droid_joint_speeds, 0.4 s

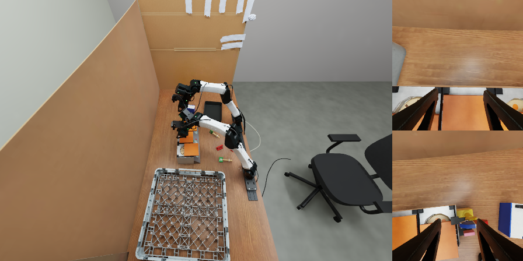R joints 7 123 136 -74 7 8, 507 -212 259, 48 -6 -87, -8 -100 3, 48. L joints -33 131 126 -51 -19 -28, 514 -12 191, 62 -1 -78, 3 -100 3, 61. Camera 379 622 1060, 0 -61 -79, -100 0 0

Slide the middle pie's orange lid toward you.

[-0.27, -0.24, -0.61, 0.48, -0.09, -0.16, 0.49, -0.06, 0.06, -0.16, 0.20, -0.06, -0.01, 0.35]
